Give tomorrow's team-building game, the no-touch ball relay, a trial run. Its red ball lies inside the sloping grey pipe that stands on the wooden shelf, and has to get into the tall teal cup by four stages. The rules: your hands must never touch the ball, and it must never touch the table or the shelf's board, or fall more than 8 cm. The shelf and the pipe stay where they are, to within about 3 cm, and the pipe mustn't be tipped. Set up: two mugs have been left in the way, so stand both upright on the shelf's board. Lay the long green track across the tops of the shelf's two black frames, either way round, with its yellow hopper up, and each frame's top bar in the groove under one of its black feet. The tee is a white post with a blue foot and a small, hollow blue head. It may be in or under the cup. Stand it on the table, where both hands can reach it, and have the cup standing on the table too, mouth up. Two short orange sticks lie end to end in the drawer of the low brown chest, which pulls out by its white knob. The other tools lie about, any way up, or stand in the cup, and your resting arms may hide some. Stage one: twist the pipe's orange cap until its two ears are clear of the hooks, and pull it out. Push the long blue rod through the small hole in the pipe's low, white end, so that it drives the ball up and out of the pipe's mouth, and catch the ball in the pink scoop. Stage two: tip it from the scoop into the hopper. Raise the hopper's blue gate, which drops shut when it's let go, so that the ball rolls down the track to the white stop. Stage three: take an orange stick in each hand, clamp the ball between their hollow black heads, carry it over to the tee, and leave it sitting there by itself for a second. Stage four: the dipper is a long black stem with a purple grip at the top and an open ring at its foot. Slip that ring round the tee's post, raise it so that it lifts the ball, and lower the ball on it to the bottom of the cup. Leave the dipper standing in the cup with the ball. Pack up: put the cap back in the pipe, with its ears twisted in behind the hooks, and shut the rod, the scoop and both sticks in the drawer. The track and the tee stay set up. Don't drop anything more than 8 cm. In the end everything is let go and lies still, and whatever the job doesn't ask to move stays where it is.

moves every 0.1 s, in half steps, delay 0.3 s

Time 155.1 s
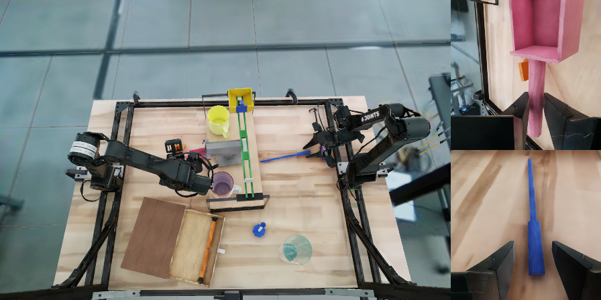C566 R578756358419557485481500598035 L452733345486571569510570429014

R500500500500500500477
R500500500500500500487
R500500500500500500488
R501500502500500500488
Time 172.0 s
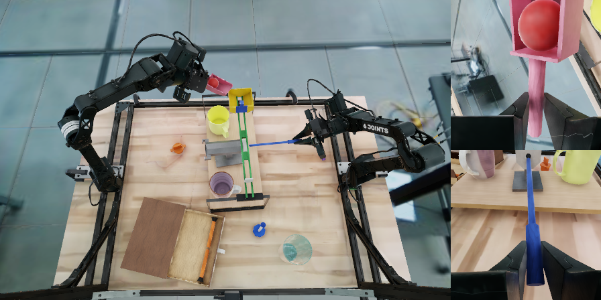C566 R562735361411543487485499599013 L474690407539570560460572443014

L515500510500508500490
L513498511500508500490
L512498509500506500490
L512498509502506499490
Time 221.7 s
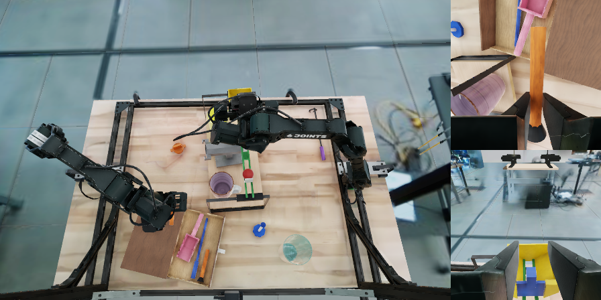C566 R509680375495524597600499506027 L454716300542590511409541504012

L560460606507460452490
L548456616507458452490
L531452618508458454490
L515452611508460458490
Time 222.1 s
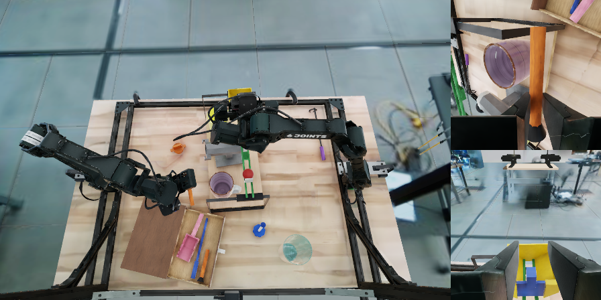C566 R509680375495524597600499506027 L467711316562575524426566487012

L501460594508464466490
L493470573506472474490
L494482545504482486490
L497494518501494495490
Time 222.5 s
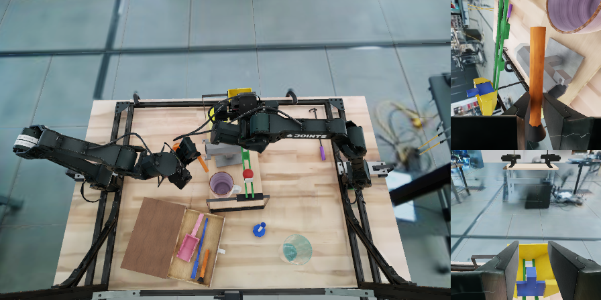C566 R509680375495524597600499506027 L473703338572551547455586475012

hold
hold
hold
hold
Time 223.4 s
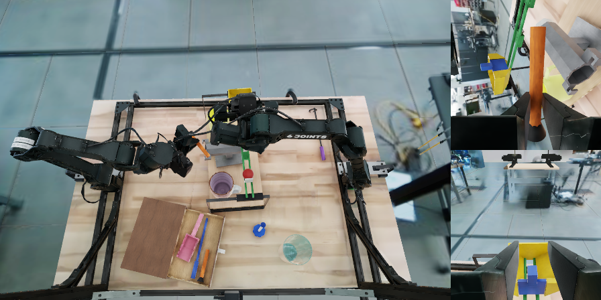C566 R507681372491525596600500509027 L473700346571543555466590473012

R439526348481444511500
R449520354483446510500
R465512377489454509500
R482506420494470506500
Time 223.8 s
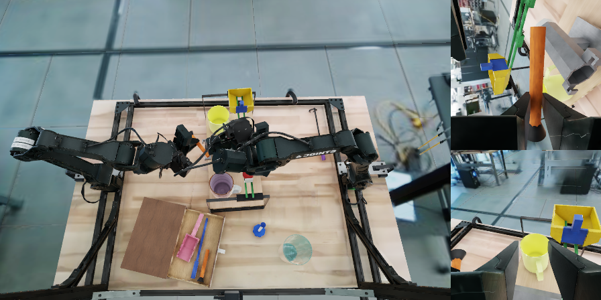C566 R496686349462535586592508537027 L473700346571543555466590473012

R494502469498488501500
R500498496
hold
hold
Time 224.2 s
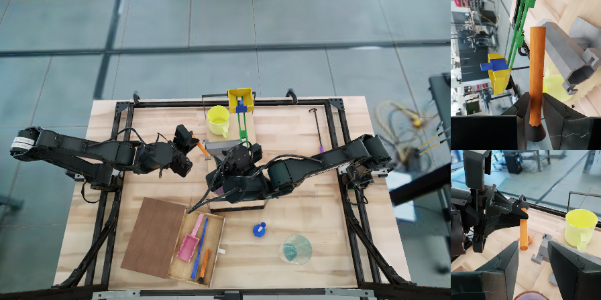C566 R491688328439538569578516560027 L473700346571543555466590473012

hold
R491512500
R475534500
R470542501
R481526499
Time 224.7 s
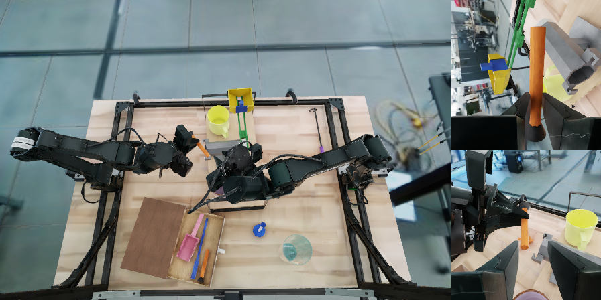C566 R491688328439539569578516560027 L473700346571543555466590473012

R494508501
hold
hold
hold
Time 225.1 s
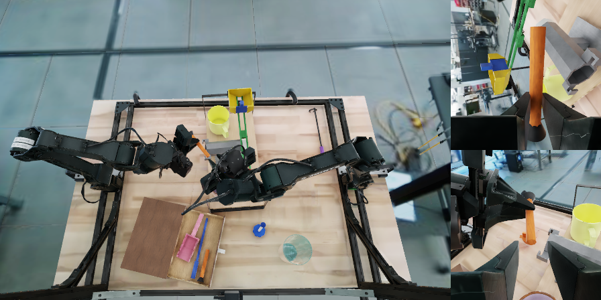C566 R487694328439539569578516560027 L473700346571543555466590473012

hold
R494504506
R489506513
R490508510
R491508508
R490508510
R488508511
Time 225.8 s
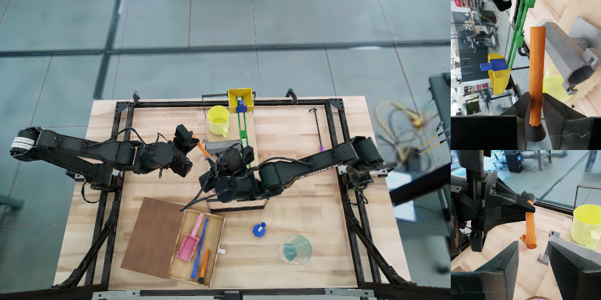C566 R485695329439539569578516560027 L473700346571543555466590473012

R493504508
R494504506
R492506507
R492506507
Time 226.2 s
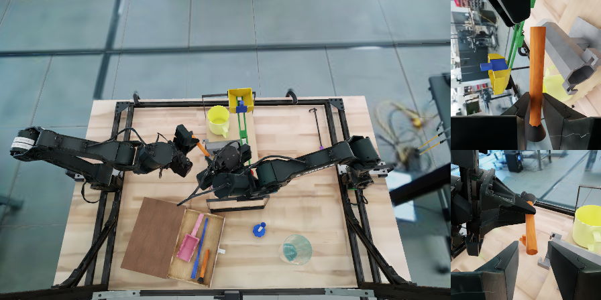C566 R484696331439539569578516560027 L473700346571543555466590473012

R492506507
R494504506
R496502505
R496502505
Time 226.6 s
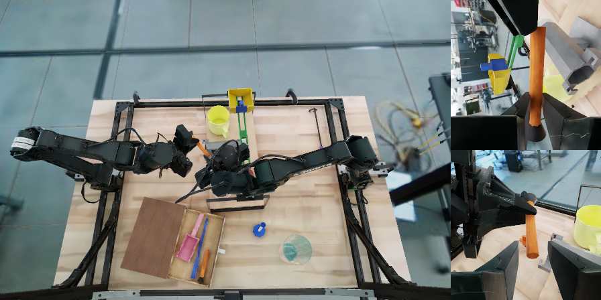C566 R482697332439539569578516560027 L473700346571543555466590473012

R494504506
R494504506
R494504506
R494504506
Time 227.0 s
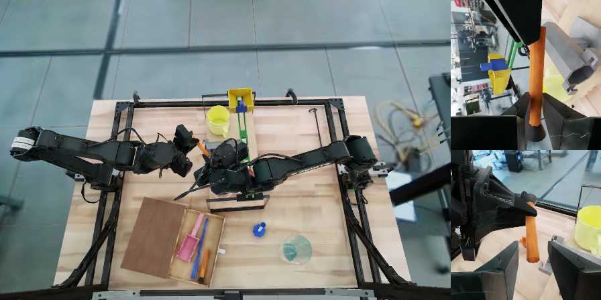C566 R481698334439539569578516560027 L473700346571543555466590473012

R496504505
R496502505
R496502505
R494504506
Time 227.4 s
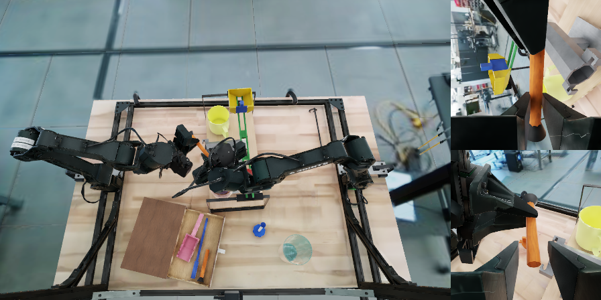C566 R480699335439539569578516560027 L473700346571543555466590473012

R494504506
R496504505
R498502501500500500473
R498500501500500500473
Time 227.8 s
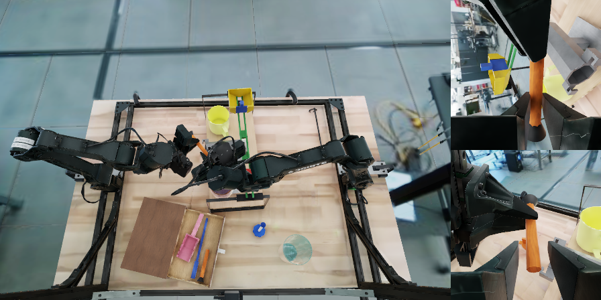C566 R479699336439539569578516560027 L473700346571543555466590473012

R500502500500500500485
R500500500500500500489
R500502500500500500489
R499500498500500500489
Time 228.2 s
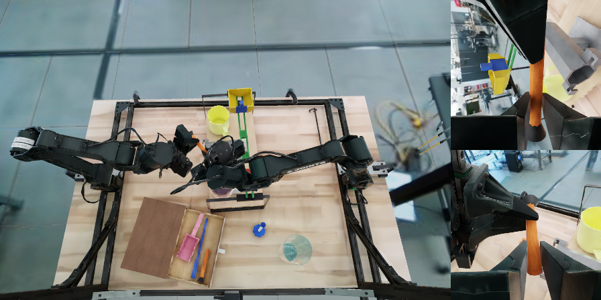C566 R479699336439539569578516560012 L473700346571543555466590473012

hold
hold
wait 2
L500500500500500500518
L502500499500500500518
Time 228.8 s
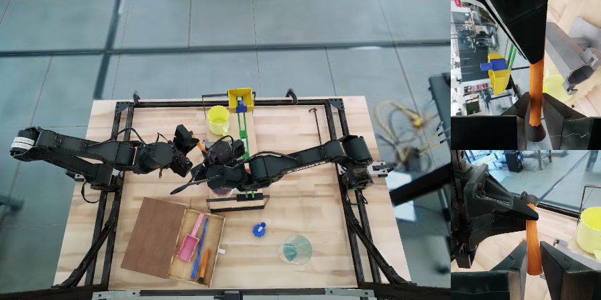C566 R479699336439539569578516560012 L472700346571543555466590473012

L502500499500500500514
hold
hold
hold
hold
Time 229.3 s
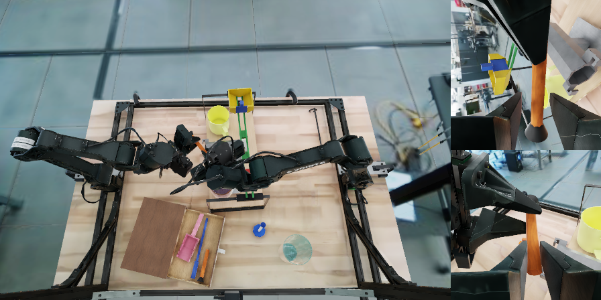C566 R479699336439539569578516560012 L473699346571543555466590473028

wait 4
L491494492
L468482472
L449472463
L454474471
L479486487
L496494498
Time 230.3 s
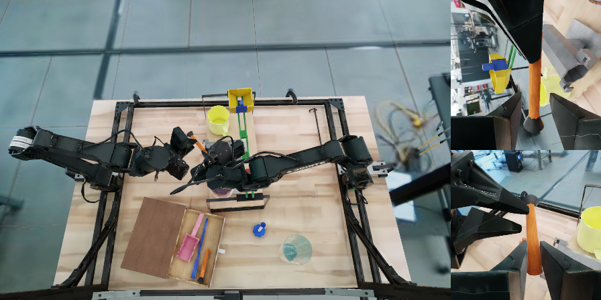C566 R479699336439539569578516560012 L469697342571543555466590474028

hold
hold
hold
hold
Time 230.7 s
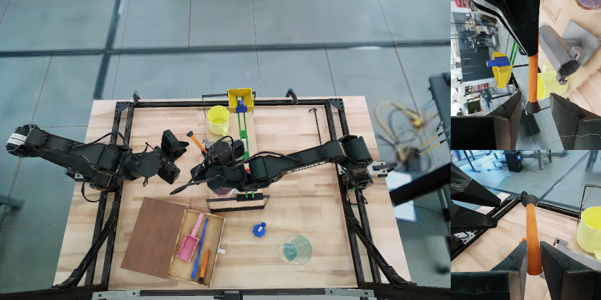C566 R479699336439539569578516560012 L465695339571543556466590474028

R513486499
R526472497
R544454496
R557444495
R560446496
R555452499
R544464500
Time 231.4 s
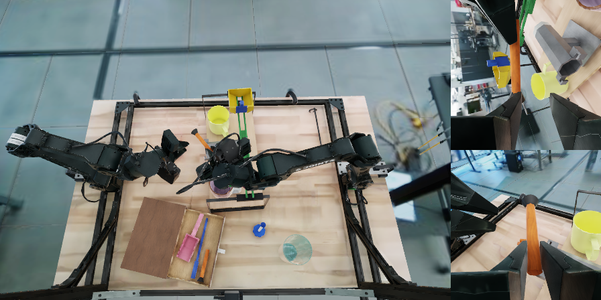C566 R485693335439539569578516560012 L465695339571543556466590473028

R535472501
R518486499
R505496501
hold
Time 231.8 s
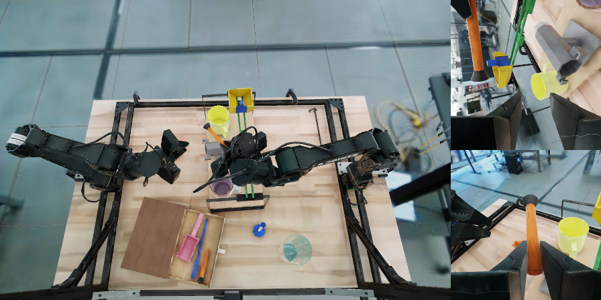C566 R495683335439539569578516560012 L465695339571543556466590473028

hold
L504504491498504504500
L515510470494516513500
L529516442491532524500
L535524416487544533500
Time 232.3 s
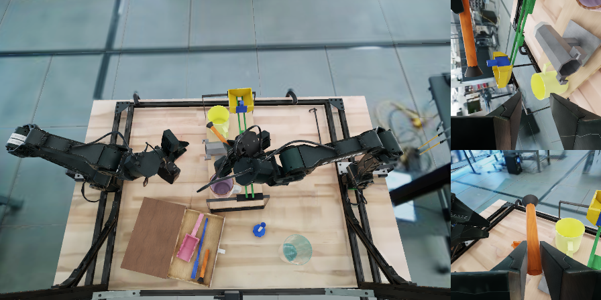C566 R496682335439539569578516560012 L465695339571543555466590474028

L530530395483552539500
L520532385478554542500
L509530387477552541500
L498524400480546537500
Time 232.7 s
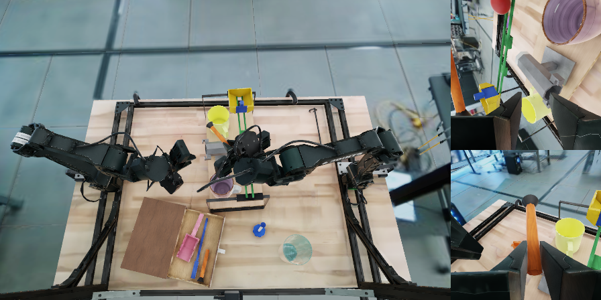C566 R496682335439539569578516560012 L470698327572560535445580477028

L492516422483534531500
L493508451488520519500
L496504481495508507500
L500500496
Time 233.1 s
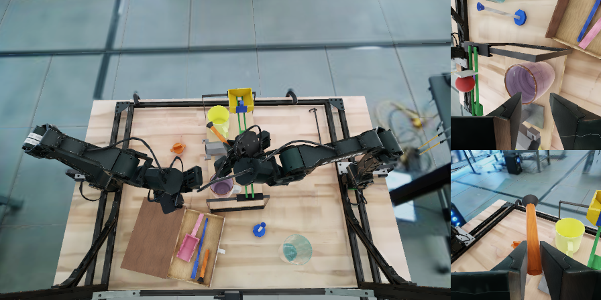C566 R496682335439539569578516560012 L471703306559581501420558489028

hold
hold
hold
hold
